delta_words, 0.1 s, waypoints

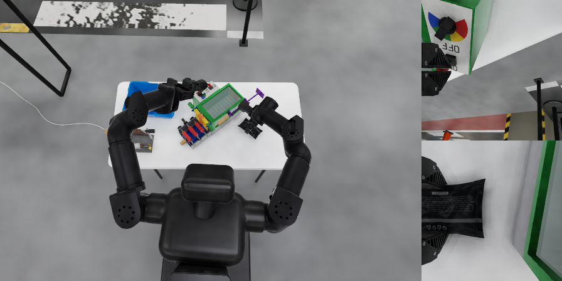R 247 1282 574, -7 100 6, 64 0 77, 58. L -35 1062 743, 55 64 53, 29 -75 59, 3. Camera 1294, 0 93 36, 100 0 0

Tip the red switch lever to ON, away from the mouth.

R right 0 cw 1 close 7 L down 3 near 3 tipaway 0 close 1
